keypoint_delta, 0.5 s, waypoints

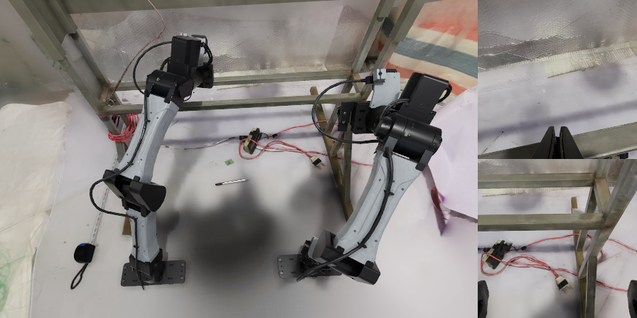R 287 488 436, -3 57 82, 100 0 4, 98. L -122 533 640, 10 52 85, 99 0 -12, 5. Camera 927, -1 85 52, 100 2 0

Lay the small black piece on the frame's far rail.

R500500500495500500504500500 L499525506499502499509502499
